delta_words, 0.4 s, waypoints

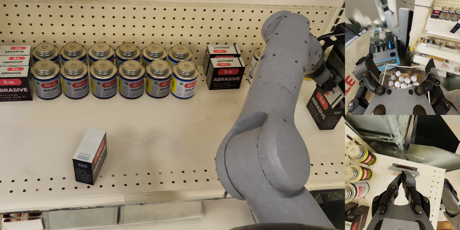R 444 589 708, 70 67 27, 36 0 -93, 0. L -359 525 -109, -46 27 85, 88 0 48, 121. Camera 706, 7 72 69, 100 -9 0

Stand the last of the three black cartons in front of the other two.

R right 34 down 16 away 11 tipaway 0
